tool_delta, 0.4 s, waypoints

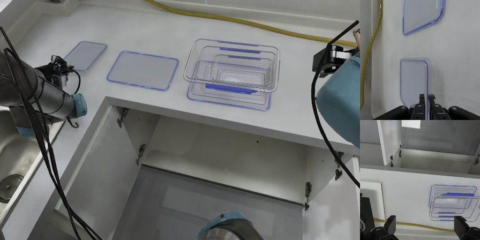R 270 395 348, 9 87 49, -98 0 19, 88. L -485 772 779, 24 55 80, -16 83 -53, 8. Camera 813, -6 83 56, 100 7 0

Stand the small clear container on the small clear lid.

R500500500500500500501 L501509503500500500492
